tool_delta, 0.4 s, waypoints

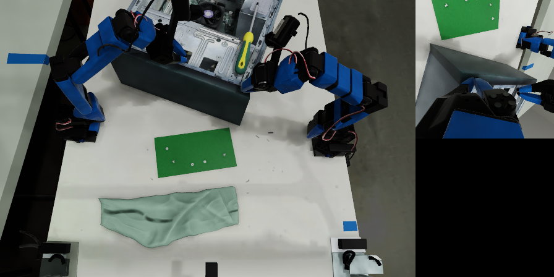R 86 495 296, -64 76 11, -77 -63 -11, 0. L -38 485 377, 58 79 22, 14 17 -98, 5. Camera 678, 3 94 34, 100 -4 0

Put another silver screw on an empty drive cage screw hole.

R499494506500500500500 L475426509516492476495
